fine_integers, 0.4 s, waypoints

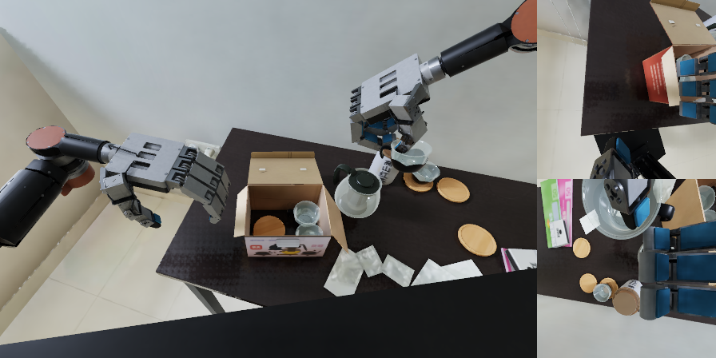R 497 -337 270, -22 -58 -79, -78 -38 50, 0, tips -99 -73 130, -82 -85 114, -50 -87 91, -26 -104 89. L 440 156 190, -2 0 -100, 21 -98 0, 97, tips -102 49 143, -130 164 143, -102 180 142, -69 190 140. Base. Head -8 52. Camera 129 -9 682, 61 -8 -79, -13 -99 0
49667,-33715,26983,21792,-11807,1135,0,-9878,-7327,13011,-8182,-8456,11446,-4980,-8680,9081,-2640,-10372,8856,44047,15564,19038,31216,3345,-276,9676,-10217,4894,14348,-13029,16419,14325,-10165,18031,14190,-6948,18970,13959,0,0,0,-1385,9061

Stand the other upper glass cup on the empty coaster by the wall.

50203,-43276,26127,15810,-16759,-600,0,-9828,-7329,13001,-8156,-8414,11398,-4993,-8705,9127,-2651,-10398,8902,44043,15565,19040,31219,3346,-275,9964,-10219,4879,14355,-12990,16359,14333,-10126,17966,14198,-6908,18898,13960,1,0,-15,-1368,9043
